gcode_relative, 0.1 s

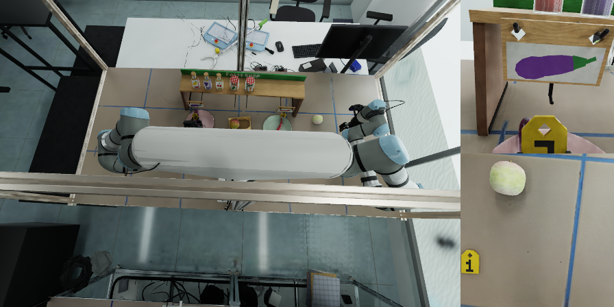R 354 -744 226, -5 3 -100, 10 -99 -4, 88. L 463 327 113, 91 -4 -42, -1 -100 6, 43. Camera -233 23 1540, 29 2 -96, 4 -100 -1

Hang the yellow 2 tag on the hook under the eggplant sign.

T2 G91 G1 X0.0 Y0.0 Z0.0 A0.0 B0.0 C0.0 S33.1
